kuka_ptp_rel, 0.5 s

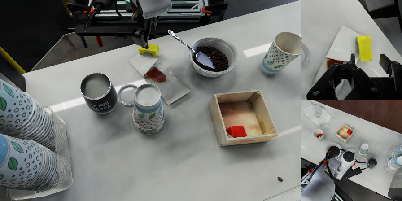R joints 27 -20 -31 -168 -15 144 -55, 299 7 86, -11 2 -99, -90 41 11, 49. Camera 745 21 532, -46 -1 -89, 0 100 -2

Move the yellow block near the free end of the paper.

PTP_REL {A1 -0.14, A2 0.03, A3 0.17, A4 0.04, A5 0.06, A6 -0.02, A7 -0.05}
GRIP(49.2)
